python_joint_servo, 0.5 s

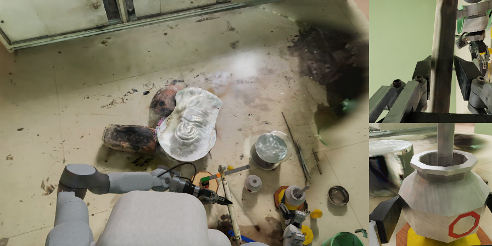R joints -84 67 40 52 36 40 -19, 343 -546 97, 96 -21 -21, -21 -98 2, 90. L joints 16 -70 76 -69 61 -26 -45, 255 -219 268, -26 -96 0, 0 0 -100, 26. Camera -7 -37 1476, 45 1 -89, 5 -100 2
right.servo_j([-1.472, 1.166, 0.692, 0.899, 0.624, 0.701, -0.336])
right.gripper.move(0.090)
left.servo_j([0.285, -1.220, 1.330, -1.209, 1.073, -0.462, -0.781])
left.gripper.move(0.026)

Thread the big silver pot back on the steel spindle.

right.servo_j([-1.434, 1.202, 0.753, 0.839, 0.577, 0.709, -0.394])
right.gripper.move(0.049)
left.gripper.move(0.000)
